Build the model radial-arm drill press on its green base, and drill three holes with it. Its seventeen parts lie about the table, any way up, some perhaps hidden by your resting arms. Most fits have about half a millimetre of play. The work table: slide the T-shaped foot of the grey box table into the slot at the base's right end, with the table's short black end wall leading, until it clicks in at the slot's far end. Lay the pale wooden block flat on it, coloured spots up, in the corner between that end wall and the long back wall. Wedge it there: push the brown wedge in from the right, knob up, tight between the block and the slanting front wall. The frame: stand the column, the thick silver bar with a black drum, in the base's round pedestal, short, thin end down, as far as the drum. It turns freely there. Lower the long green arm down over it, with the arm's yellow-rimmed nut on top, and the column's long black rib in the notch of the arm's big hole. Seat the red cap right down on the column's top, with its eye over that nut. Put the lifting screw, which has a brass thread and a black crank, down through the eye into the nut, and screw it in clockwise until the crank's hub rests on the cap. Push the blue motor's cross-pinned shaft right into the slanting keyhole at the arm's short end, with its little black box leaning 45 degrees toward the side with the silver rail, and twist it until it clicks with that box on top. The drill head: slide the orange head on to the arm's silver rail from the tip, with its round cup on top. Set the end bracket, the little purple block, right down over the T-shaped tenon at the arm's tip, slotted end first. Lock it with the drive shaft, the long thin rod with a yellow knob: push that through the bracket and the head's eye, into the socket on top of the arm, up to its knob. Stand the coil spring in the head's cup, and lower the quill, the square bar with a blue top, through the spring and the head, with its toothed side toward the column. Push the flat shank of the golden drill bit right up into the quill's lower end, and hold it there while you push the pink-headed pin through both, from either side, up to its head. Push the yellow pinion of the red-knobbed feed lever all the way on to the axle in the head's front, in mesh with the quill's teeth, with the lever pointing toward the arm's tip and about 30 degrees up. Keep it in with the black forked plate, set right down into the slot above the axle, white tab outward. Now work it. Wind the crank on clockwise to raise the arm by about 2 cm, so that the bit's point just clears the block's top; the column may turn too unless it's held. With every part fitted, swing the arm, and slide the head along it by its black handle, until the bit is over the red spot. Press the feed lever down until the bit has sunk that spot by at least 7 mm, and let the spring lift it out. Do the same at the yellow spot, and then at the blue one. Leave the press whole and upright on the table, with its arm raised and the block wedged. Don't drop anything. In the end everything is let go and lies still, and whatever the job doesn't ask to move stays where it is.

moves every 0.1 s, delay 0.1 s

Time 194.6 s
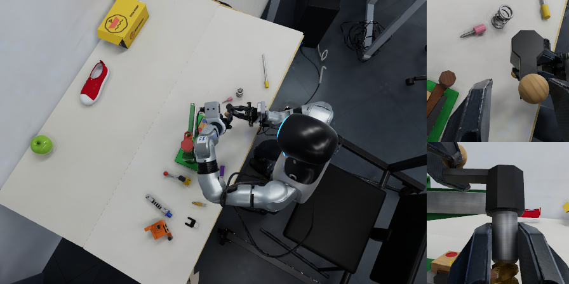C577 R519759343407463508508502600016e602758344 L512750339536565567590456494039e502724267

L504495503
L505495503
L505495503
L505494503
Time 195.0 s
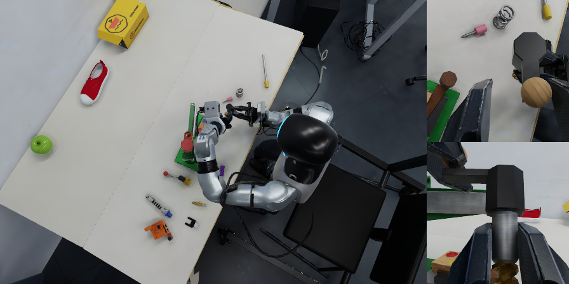C577 R519759343407463508508502600016e602758344 L512750339536565567590456494038e502724268

L504495502
L502497501
hold
hold
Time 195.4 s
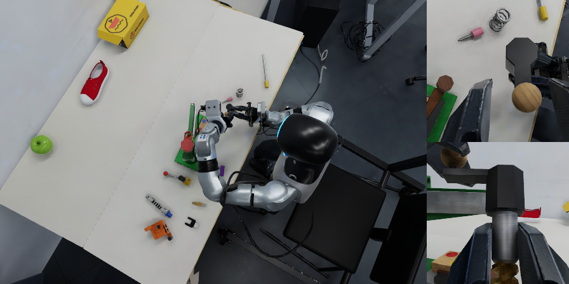C577 R519759343407463508508502600016e602758344 L513749340537565567590457493038e502724269

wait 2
L502502502
L503504504
L503505506
L503505506
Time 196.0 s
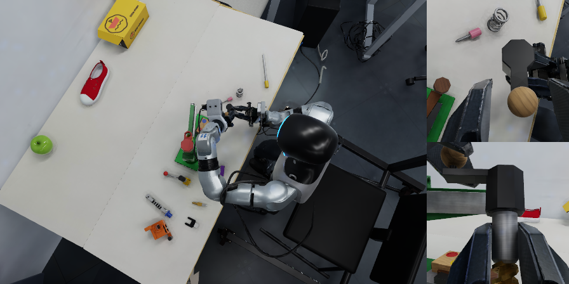C577 R519759343407463508508502600016e602758344 L514749341537565566590457492038e502724270

L502506506
L501507506500499501500
L501507506
L500505504
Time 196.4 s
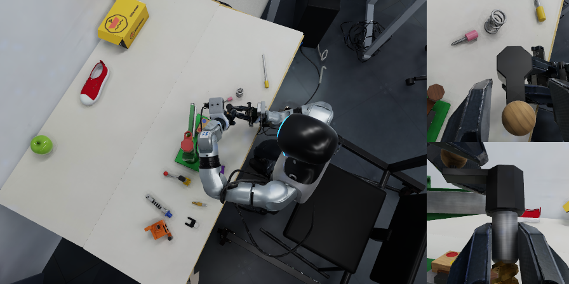C577 R519759343407463508508502600016e602758344 L516751343537565566590457491038e502725271

L500505504
L500506505
L501507506
L499506505e503508506
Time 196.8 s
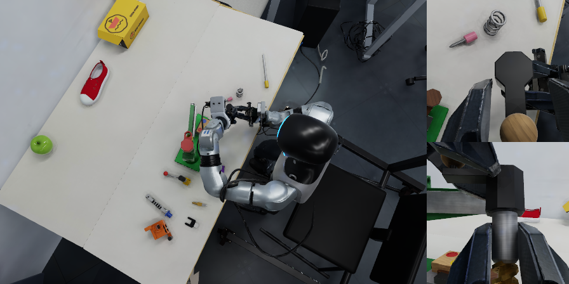C577 R519759343407463508508502600016e602758344 L517752344537565566590458491038e503726273

L500506505e503509506
L500505505
L499505505
L499505504
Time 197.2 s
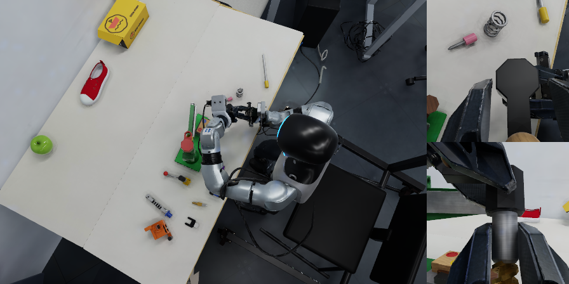C577 R519759343407463508508502600016e602758344 L518754346537565566590457491038e504728274

L498503503
L498503501
L499502500
hold
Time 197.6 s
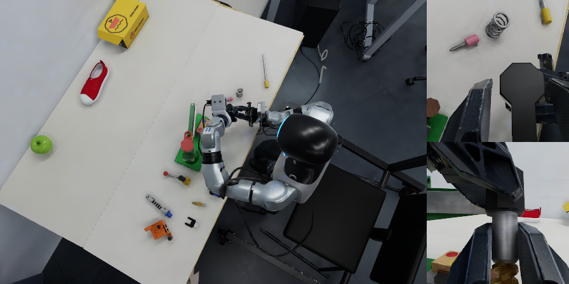C577 R519759343407463508508502600016e602758344 L517755347536565567590458492038e504728275

hold
hold
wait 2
L500500500500500500462
L500500500500501500462
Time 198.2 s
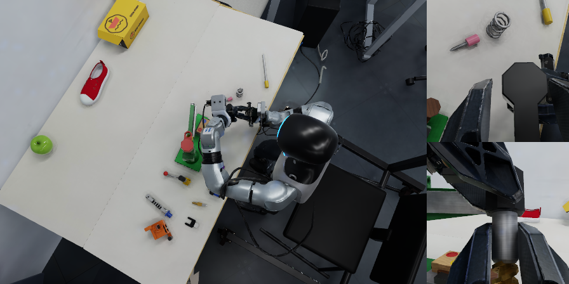C577 R519759343407463508508502600016e602758344 L517755347536565567590458492025e504729275

L500500500500501500475
L500500500500500500477
L500500500500500500477
L500500500500500500477
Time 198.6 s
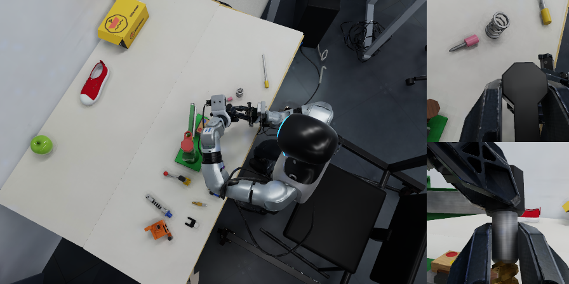C577 R519759343407463509509502600016e602758344 L517755347537565567590457492024e504729275

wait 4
R500500500500500500525
R500500500500500500525
R500500500500500500520
hold
hold
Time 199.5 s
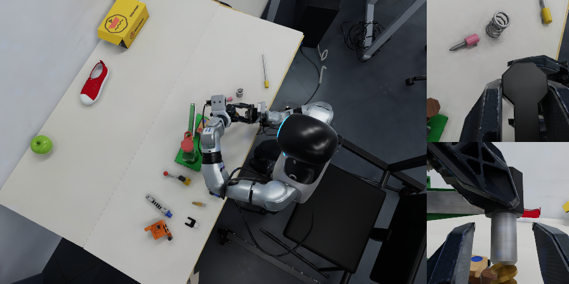C577 R519759343407463509509502600039e603758344 L517755347537565566590457492024e504729275

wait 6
R511504500
R522508499
R525500511501494498500
R521490523501488497500
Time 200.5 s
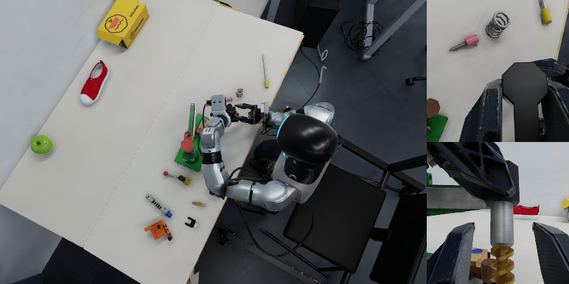C577 R525760343407464506506500600039e605755346 L517755347537565567590457492024e504729275

R515486527499489498500
R509480525497487498500 L496493495500500501490
R504476526498485497500 L492487490500500502490
R500472523499482496500 L487477483501500504490
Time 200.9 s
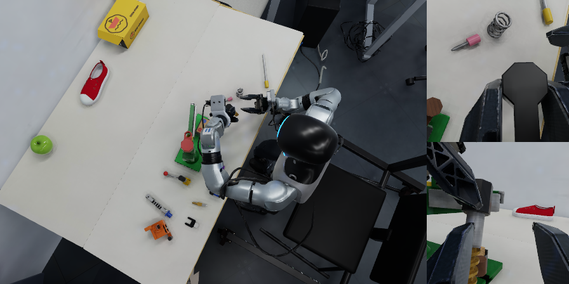C577 R529754352406469487487498599039e607745356 L515754345535566567591459492024e503727273

R497471517497483496500 L485472480502500505490
R494471507498483496500 L481469478502501506490
R491472499499482495500 L480470479502501506490
R487471489499481495500 L477471480501500508490
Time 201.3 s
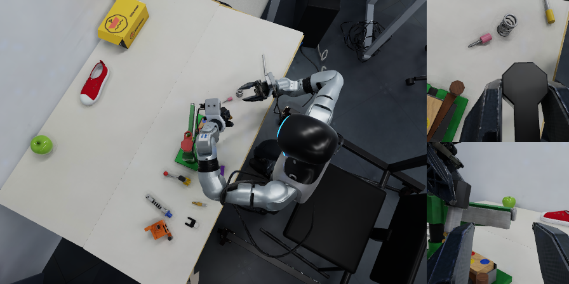C577 R528744354410473465464501593039e604732364 L509743339532566568593464491024e502721268

R485470484500481495500 L474473480501500508490
R483474476500484496500 L476475481501500508490
R483478472500487496500 L476480483500499507490
R485483473500490497500 L480485486499499505490e503479487
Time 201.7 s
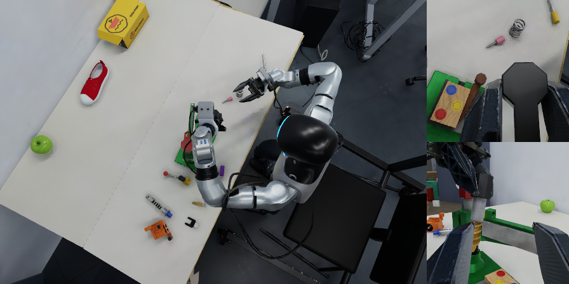C577 R522735346419476446444503583039e600727367 L501734332526567570596474489024e501713263

R490490486501495497500 L477483484499499506490e504476487
R495496497 L473480482500498508490
R498498503e502503499 L470479480499498509490
R498497504e502503499 L470479480499498509490
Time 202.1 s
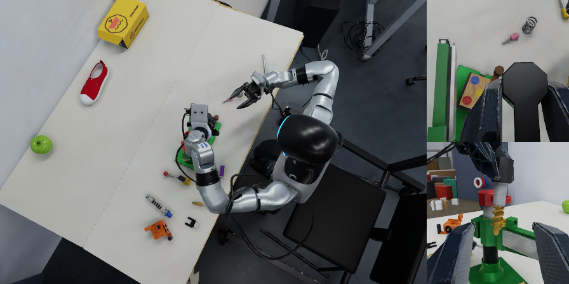C577 R520733341422479442439506579039e598726368 L494725327521568570598483488024e503705259

R498495504 L477487485499498506490
R498495504502501502500 L479491486498497505490
R499497504 L481491487498497505490
R499499503 L479488487499497506490
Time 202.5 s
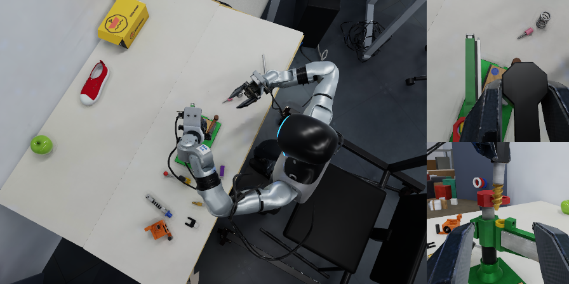C577 R520732342421478442440504580039e598727368 L487720322514570569599491489024e504700257

L482491488499497505490
L483496491498497505490
L484499492498496505490
L485500494498496504490
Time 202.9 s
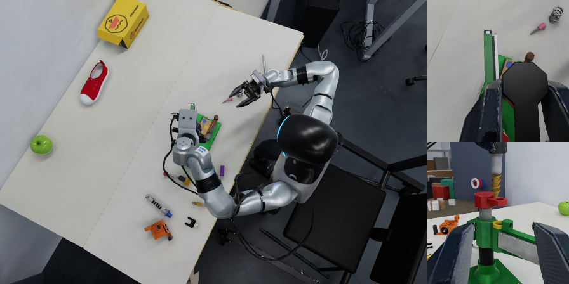C577 R520732342421478442440504580039e599727368 L483718320510572569599496490024e505699256

L487500494499496504490
L487499494499496504490
L488500495498497504490
L489500495498497503490
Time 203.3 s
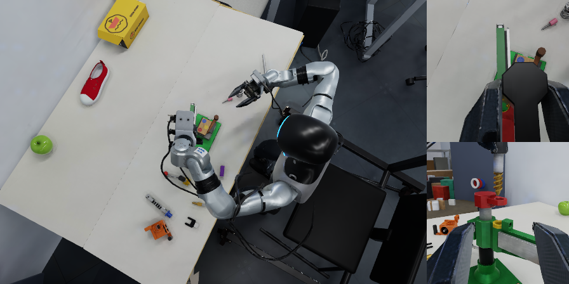C577 R520732342421478442440504580039e599727368 L480718318506573568600500492024e505698256

L491500496499497502490
L495500498
L496500498
L496500498
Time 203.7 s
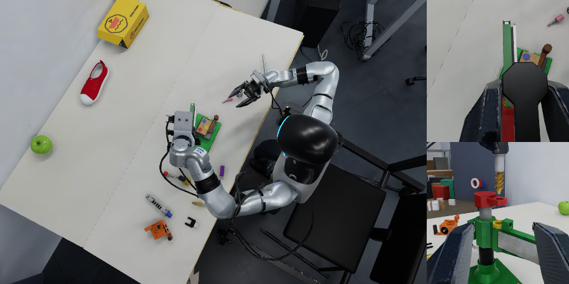C577 R520732342421478442440504580039e599727368 L479718318504574567600501493024e505698256

L496500498
L497500498
L498500499
hold
hold
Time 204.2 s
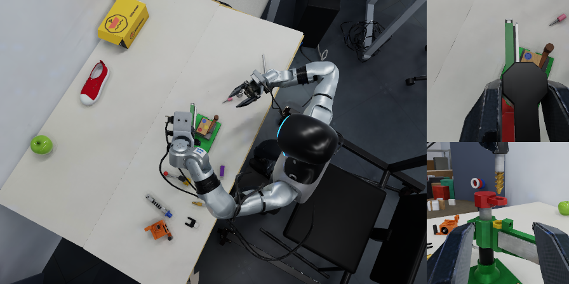C577 R520732342421478442440504580039e599727368 L478718318503574567600501494024e505698256

hold
hold
L499500499502500499490
L498501498503500499490
L499503499503501499490
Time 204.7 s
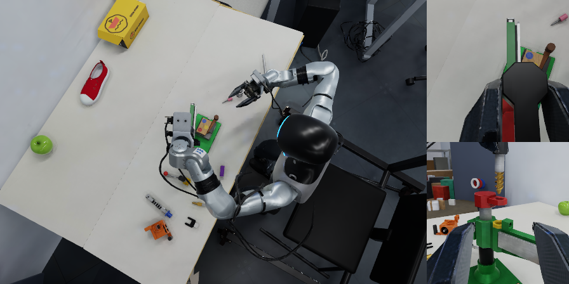C577 R520732342421478442440504580039e599727368 L477718317502573568600501496024e505698255

L500506501
L502507502
L502507502
L502504502
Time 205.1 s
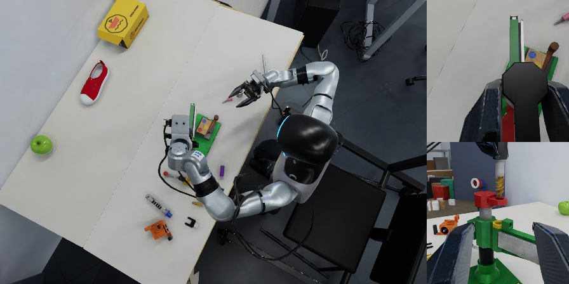C577 R520732342421478442440504580039e599727368 L477721317502573568600501495024e505700254

L502502502
L502500501
L502500501
L502500501
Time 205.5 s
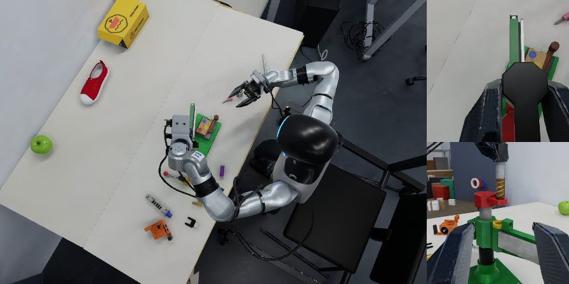C577 R520732342421478442440504580039e599727368 L477721317502573569600501495024e505700254

L502501501
hold
hold
hold
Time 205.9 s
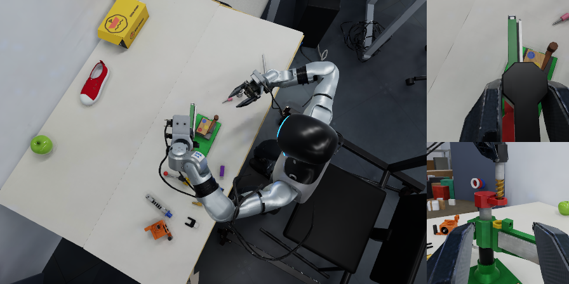C577 R520732342421478442440504580039e599727368 L477721317503572569600501494024e505701254

hold
hold
L500499500
L501499501501500499490
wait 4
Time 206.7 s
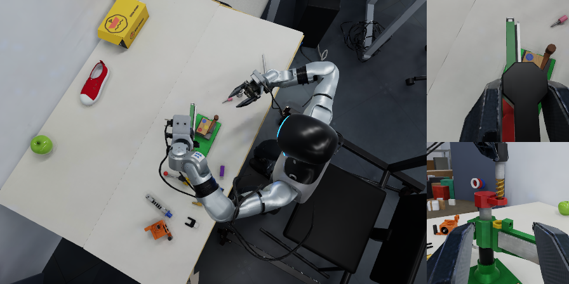C577 R520732342421478442440504580039e599727368 L478721317504572570600500494024e505701254

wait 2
L500501500
L501502500500500499490
L501504500
L501505500
L501506500
L501507500
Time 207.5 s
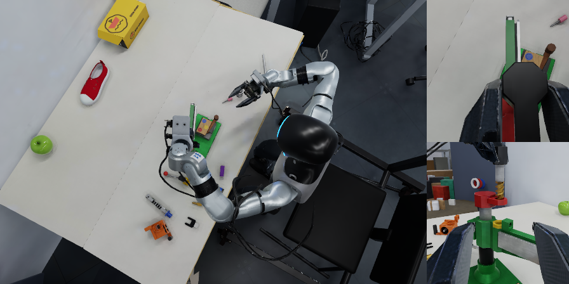C577 R520732342421478442440504580039e599727368 L478722317504572570600499495024e505702253

L501506500
L501506500
L500507500
L500506500
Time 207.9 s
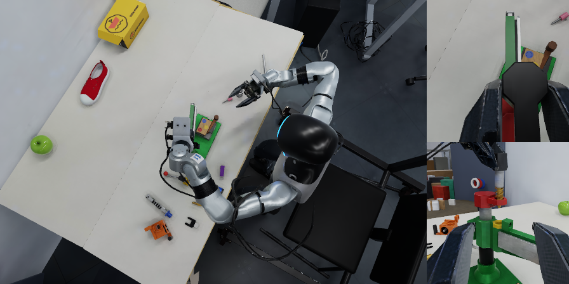C577 R520732342421478442440504580039e599727368 L478725317505572570600499495024e504703252

L500506500
L500506500499500500490
L501506500
L500507500
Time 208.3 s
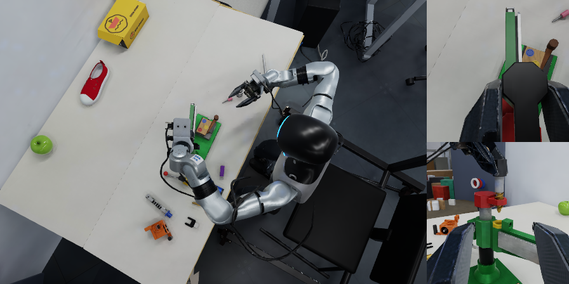C577 R520732342421478442440504580039e599727368 L478727317505572569600499495024e504704252

L501509500
L501508500
L501507500
L500507500
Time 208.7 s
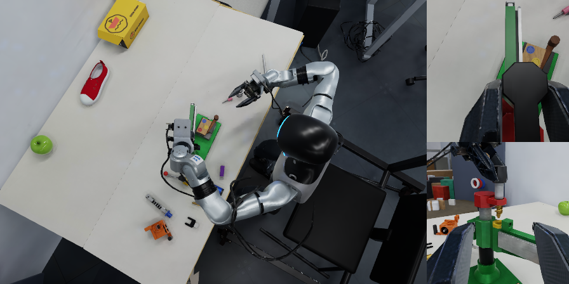C577 R520732342421478442440504580039e599727368 L478730317505572569600498495024e504706251

L500506500
L500506500
L500506500
L500506500
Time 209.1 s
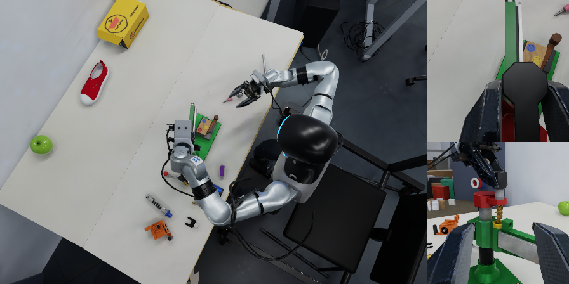C577 R520732342421478442440504580039e599727368 L478733317505573569600498495024e504707251

L500506500
L500506500
L500507500
L500506499
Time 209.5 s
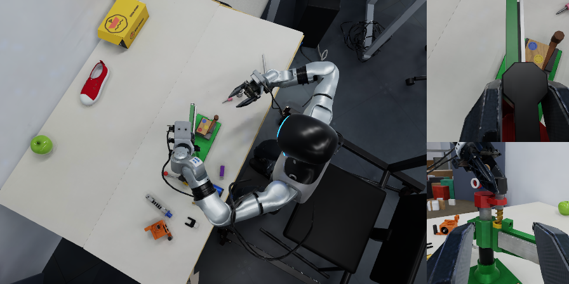C577 R520732342421478442440504580039e599727368 L478735317505572569600498495024e503708250

L500506498
L500507498498500500490
L500508498
L500510497497499499490
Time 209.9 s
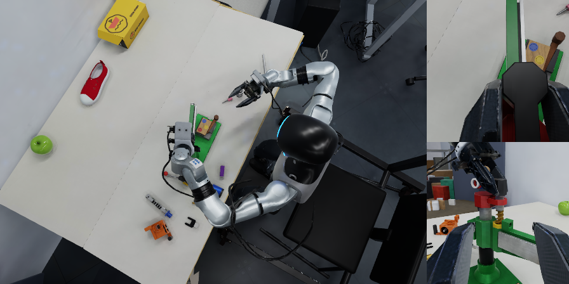C577 R520732342421478442440504580039e599727368 L478735317505571570600499494024e504709250

L502511497497500498490
L500500500500500500490
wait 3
L502500501500501500525
L503499501500501500525
L503499501501501500521
L502499501
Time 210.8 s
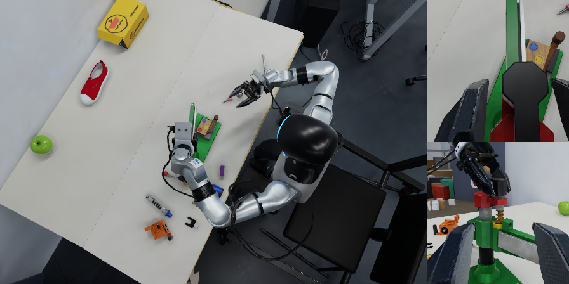C577 R520732342421478442440504580039e599727368 L478735317504571570600499494047e504709250

L501498501
L500498501
hold
hold
hold
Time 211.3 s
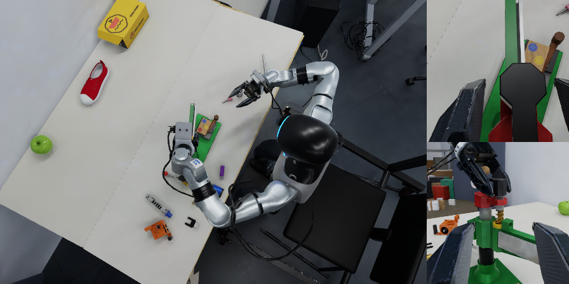C577 R520732342421478442440504580039e598727368 L478735317505571570600499494048e504708249

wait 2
R493498493503500496492 L499491491
R485495486506500493492 L499483482
R479494478508500489495 L500487469503503499500
R477497476509501486500 L501497462506507498500
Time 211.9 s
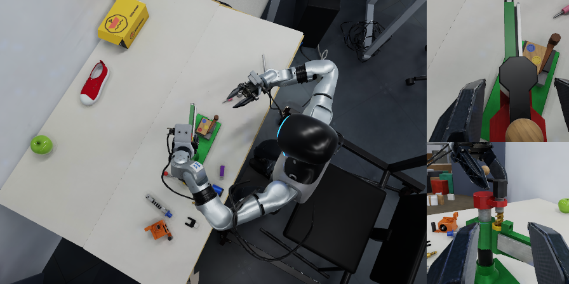C577 R515729338420485441440502580032e595725369 L478731312505569572600499494048e506708245

R479500478508501486500 L502502464508509499500
R477500477509501485500 L504505470512510500500
R474500475509502484500 L504509472514510500500
R479502480508501485500 L504507479513508499500
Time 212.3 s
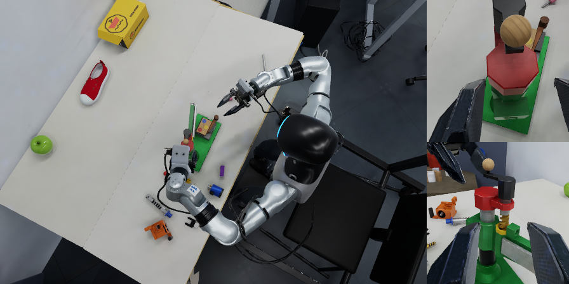C577 R507725329420503441441500580032e587722370 L478735298513561578599497485048e510710236

R479505481508502484500 L503506484515506500500
R476502480509503483500 L502511484517505499500
R479500482508502486500 L501511485515503499500
R479504484509503484500 L500511490516500499500
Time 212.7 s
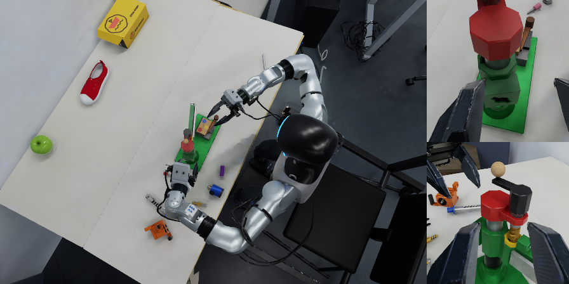C577 R500723320422522441440500580032e572719369 L479739293520547586598498479048e513714231

R475502484510503484500 L500515490516498498500
R478499484508502487500e457486481 L500515492514497498500
R477501487509504486500e459485476 L499515496514495499500
R474496484509504486500 L499519497515493499500
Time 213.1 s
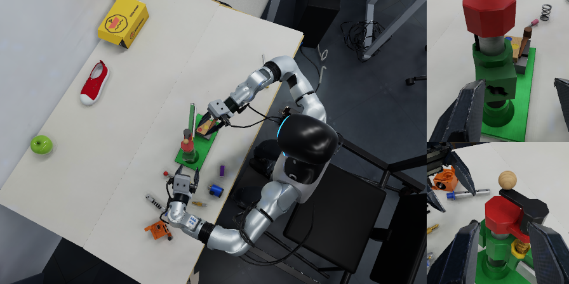C577 R492724313426540446441501581032e557712363 L480744290519531593598499481048e515719229

R477491485509503489500 L499518498512493498500
R486499498505504492500 L497520501513490499500
R495502505502503496500 L497525503513487499500
R499499502e495506497 L499532506513484499500
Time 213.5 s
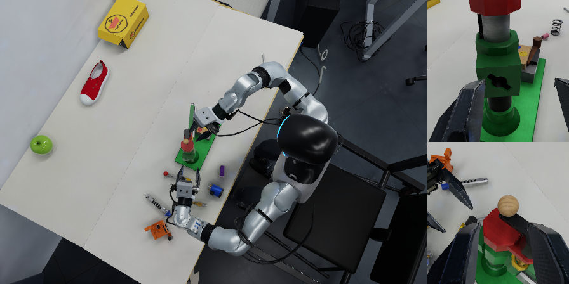C577 R487722309430552451443501582032e548708356 L480754290506513599600499494048e516727228

R499497499e495507496 L498529507510483501500e510532500
R498494500 L499522506507487501500e509525500
R498493503 L499516508504491502500
R499497499 L497511509502493502500
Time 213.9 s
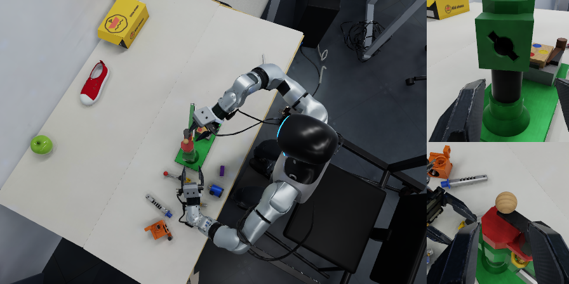C577 R487722309430552451443501582032e548709356 L478761293490504599599499510048e518736229

R500498499 L500515509501494500500
L502516506500495499500
Re496508497 L503515505500496499500
Re495509497 L504514503499497499500
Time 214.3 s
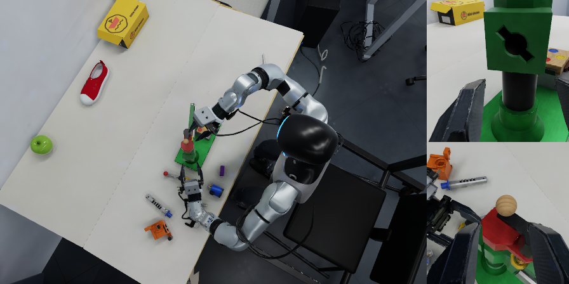C577 R487721309430551451443500582032e547709355 L478763295484501599599500516048e519739230

L504513504499497499500
R499499502 L504513503499497499500
L504513504500497499500
L504511502
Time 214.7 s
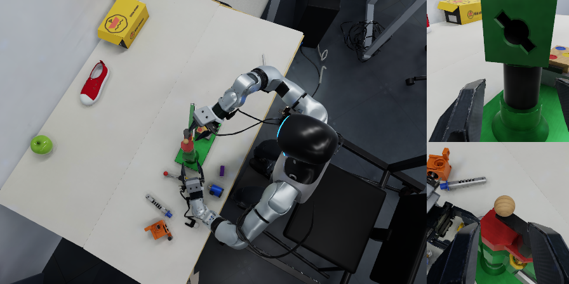C577 R487721309430551451443500582032e547711355 L477766297479500598598500521048e519741231

L504508500
L504507499
L505507499
L505507499
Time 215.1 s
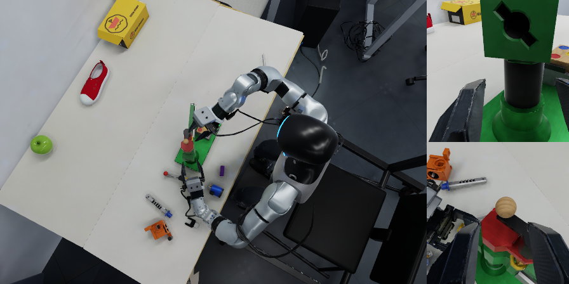C577 R487721309430551451443500582032e546711354 L477766297478500598598501522048e519742232

L505506499
L503504500
L502502500
L502502500
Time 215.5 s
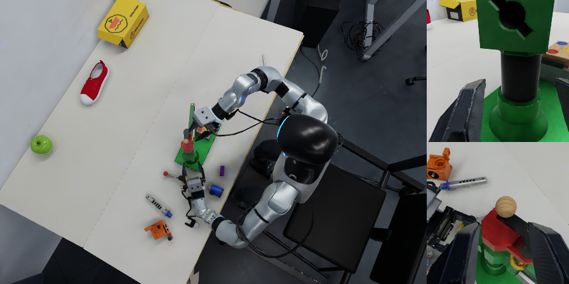C577 R487721309430551451443500582032e546711354 L478767297479501598598500521048e519742232

hold
hold
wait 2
R494504498 L499499509
R490508496 L498499515499501500500
